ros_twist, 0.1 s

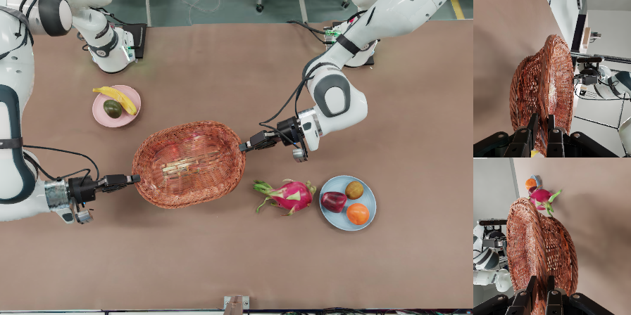R 617 -291 219, -31 88 -36, -5 -40 -92, 14. L 531 40 247, 20 -92 -32, 24 -27 93, 13. Camera 862 33 1045, -35 -2 -94, 1 100 -2

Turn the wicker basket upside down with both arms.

right_twist: {linear: {x: -0.002, y: -0.002, z: 0.007}, angular: {x: 0.14, y: 0.92, z: -0.18}}
right_gripper: {position: 0.000}
left_twist: {linear: {x: 0.000, y: 0.005, z: -0.009}, angular: {x: -0.63, y: 0.76, z: 0.19}}
left_gripper: {position: 0.000}
